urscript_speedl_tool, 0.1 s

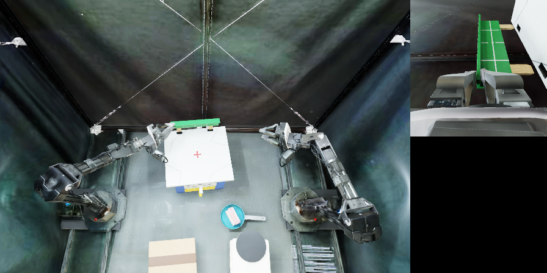R 261 929 476, -86 42 29, 40 91 -14, 39. L -123 971 535, 86 1 52, -2 100 1, 5. Camera 1238, 2 90 45, 100 -2 0

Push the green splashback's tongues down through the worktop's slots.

speedl(in_tool([0.000, 0.000, 0.000, 0.00, 0.00, 0.00]), a=5) # right
rq_move(89) # right
speedl(in_tool([0.001, 0.004, -0.001, 0.00, 0.00, 0.00]), a=5) # left
rq_move(255) # left
